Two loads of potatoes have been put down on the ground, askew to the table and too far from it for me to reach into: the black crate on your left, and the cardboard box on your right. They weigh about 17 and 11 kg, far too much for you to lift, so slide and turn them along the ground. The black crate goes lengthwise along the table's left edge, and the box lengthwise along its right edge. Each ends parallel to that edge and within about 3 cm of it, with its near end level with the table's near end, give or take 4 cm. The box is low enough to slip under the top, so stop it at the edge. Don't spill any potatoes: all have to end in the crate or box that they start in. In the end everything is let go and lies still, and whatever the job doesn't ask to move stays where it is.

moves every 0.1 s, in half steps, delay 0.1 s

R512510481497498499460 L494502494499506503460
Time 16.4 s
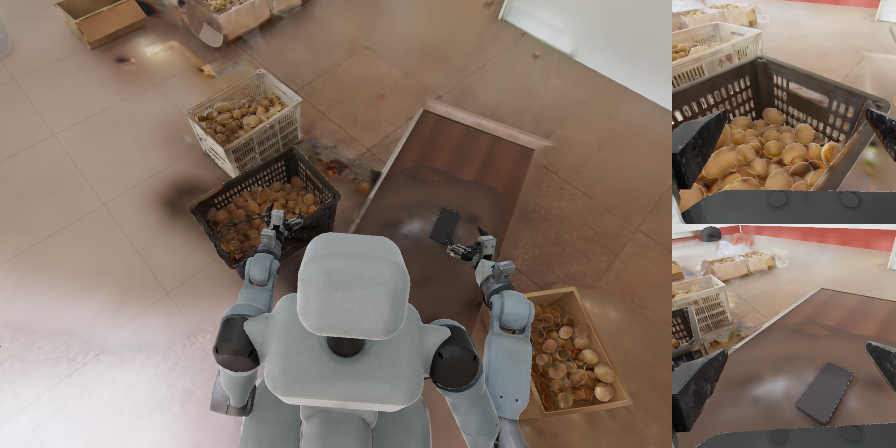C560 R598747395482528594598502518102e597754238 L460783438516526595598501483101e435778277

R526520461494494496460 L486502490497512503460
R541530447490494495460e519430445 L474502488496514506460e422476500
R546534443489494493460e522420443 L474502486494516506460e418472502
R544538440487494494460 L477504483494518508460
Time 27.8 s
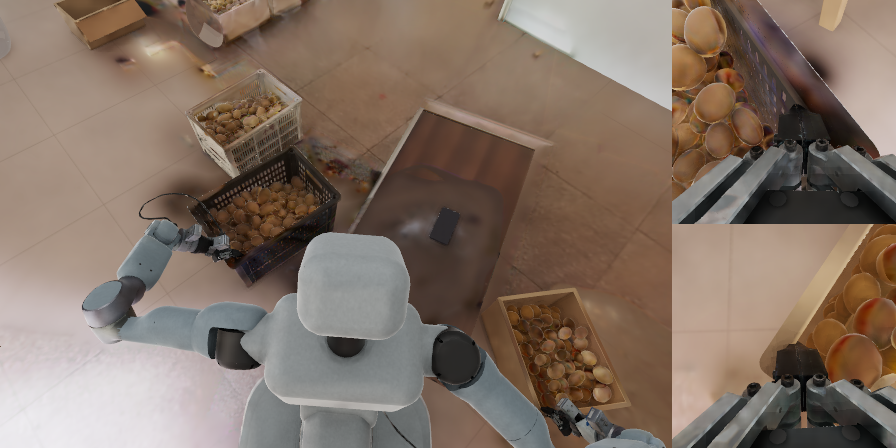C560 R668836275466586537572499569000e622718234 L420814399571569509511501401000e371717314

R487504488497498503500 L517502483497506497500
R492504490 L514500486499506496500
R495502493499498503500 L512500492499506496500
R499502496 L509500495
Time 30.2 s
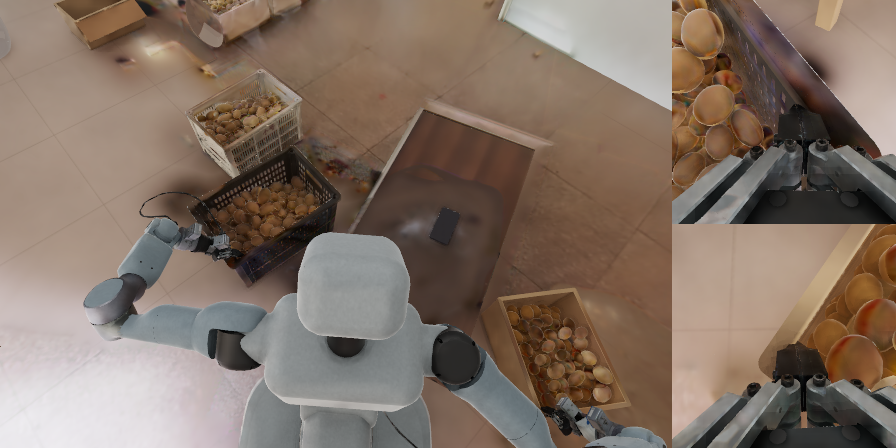C560 R668836275465586536571500570000e623718235 L420814399572569507509501400000e372717316

R457512462492494507500 L543516442490514495500
R457512462493496509500 L543516442489514493500
R455512463493496509500 L545516442489512493500
R453512464493496509500 L546516439489512493500
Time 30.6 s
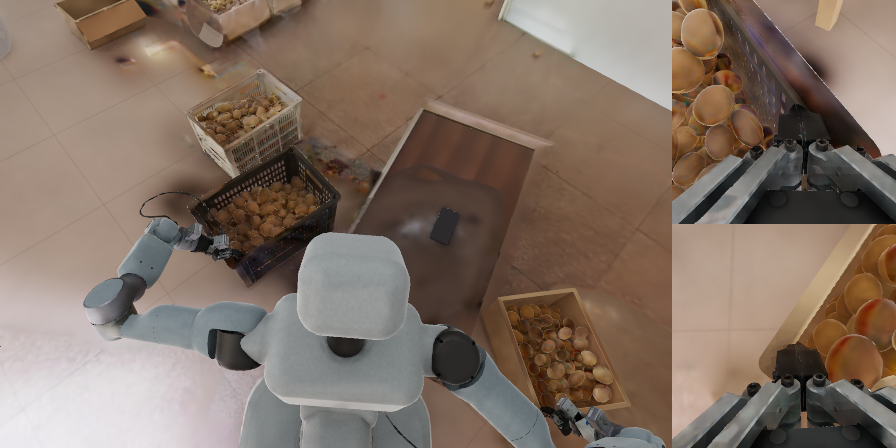C560 R668836275466587536572499570000e622718234 L420814399572569507509501400000e372717316

R453512464491496510500 L548516438489512493500
R453514464493496509500 L550516438489512493500
R453514464493494509500 L551516435489512493500
R451512464493494509500 L553514434489512493500
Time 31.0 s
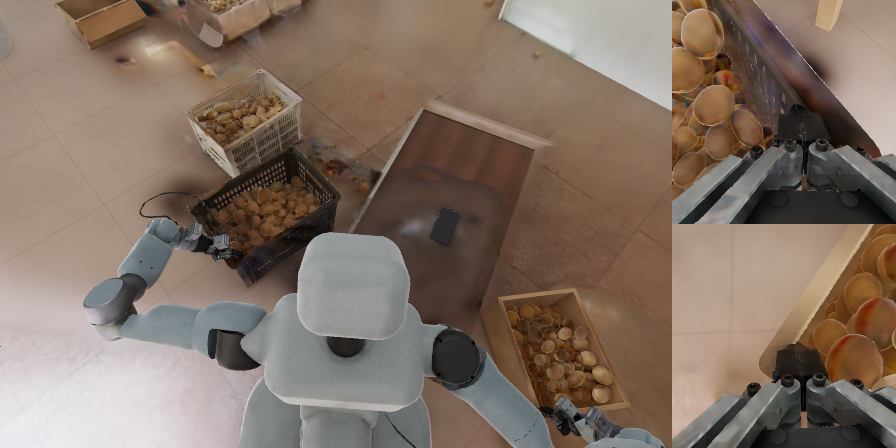C560 R667836275466586537573499569000e622718234 L421814399572569507509501400000e372717316

R449512463493494509500 L555516434489512493500
R449514463493496509500 L556516431489512493500
R451514464493496509500 L556514431491512493500
R453514464493496509500 L558514431491512493500
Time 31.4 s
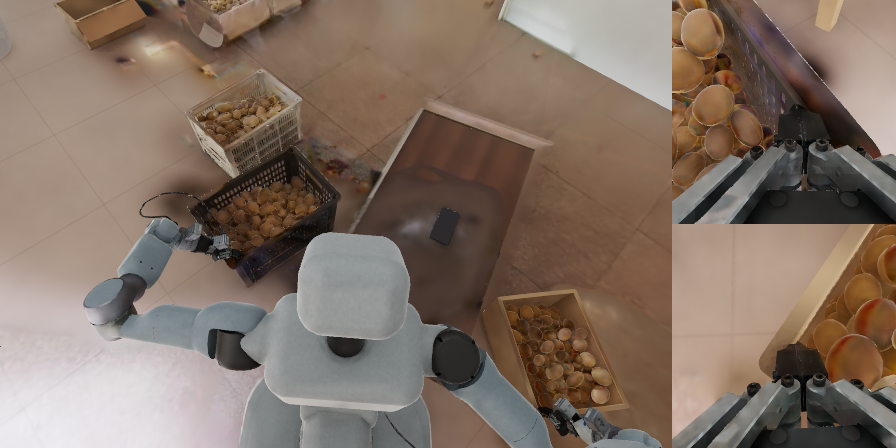C560 R666836275466586538573499568000e621718233 L421814399572569507510500400000e372717316

R451514464493496509500 L561514427489512493500
R449514465493496509500 L561514427489512493500
R447512466493496509500 L563514427491512493500
R447514464493494509500 L565514426491512493500
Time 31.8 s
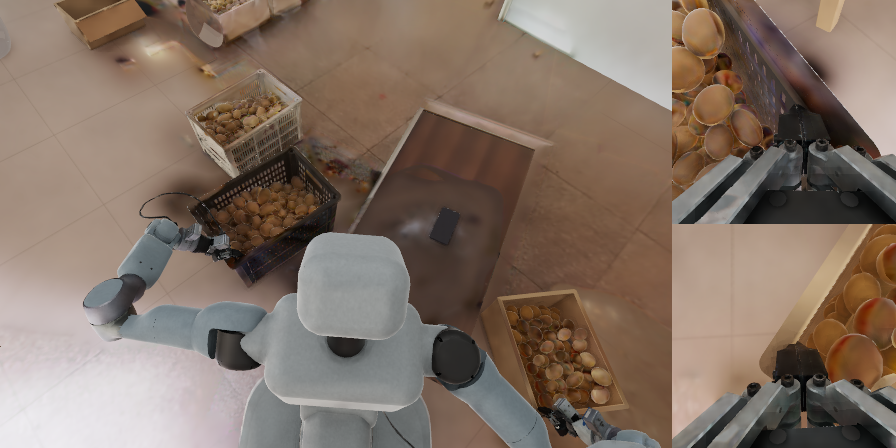C560 R666836275467586538574499567000e620717232 L421814399572569508510500401000e371717316

R447514464493494509500 L566514423491512493500e495484493
R449514465493494509500 L568514423491512493500e495484493
R447514466493494509500 L570514422489514493500
R447514466493496509500 L572514421488514491500
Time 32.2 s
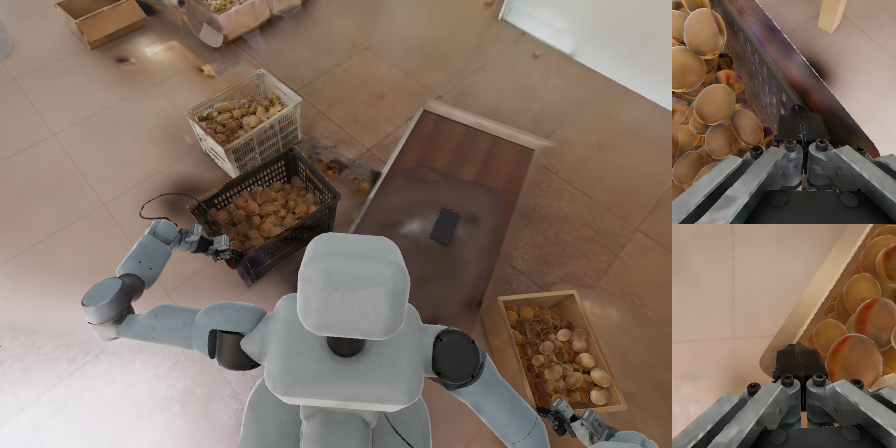C560 R665836275467586539575499566000e619717231 L421814399572569509511501401000e371716316

R447514466493496509500 L573514419490514491500
R447514466493494509500 L575514418490514491500
R447514466493494509500 L577514418490512491500
R446514466493494509500 L577514418488512491500
